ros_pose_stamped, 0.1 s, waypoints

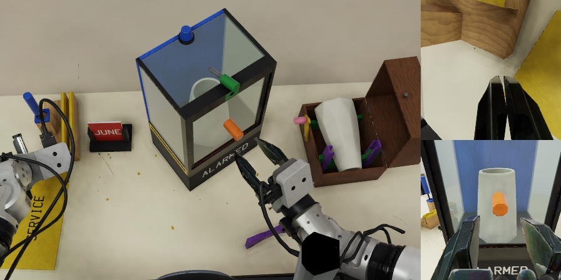R 312 -87 179, 84 55 0, 55 -84 -1, 37. L 368 299 33, 53 7 -84, -80 -28 -53, 2. Camera -9 2 875, 44 -4 -90, -5 -100 1
right_pose: {position: {x: 0.3125, y: -0.0867, z: 0.1785}, orientation: {x: -0.680, y: -0.199, z: -0.676, w: 0.204}}
right_gripper: {position: 0.0366}
left_pose: {position: {x: 0.3676, y: 0.2988, z: 0.0325}, orientation: {x: -0.775, y: 0.566, z: -0.201, w: 0.194}}
left_gripper: {position: 0.0016}

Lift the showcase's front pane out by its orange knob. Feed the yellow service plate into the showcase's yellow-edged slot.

right_pose: {position: {x: 0.3128, y: -0.0870, z: 0.1784}, orientation: {x: -0.681, y: -0.201, z: -0.675, w: 0.201}}
right_gripper: {position: 0.0378}
left_pose: {position: {x: 0.3798, y: 0.3152, z: 0.0335}, orientation: {x: -0.773, y: 0.559, z: -0.198, w: 0.224}}
left_gripper: {position: 0.0013}
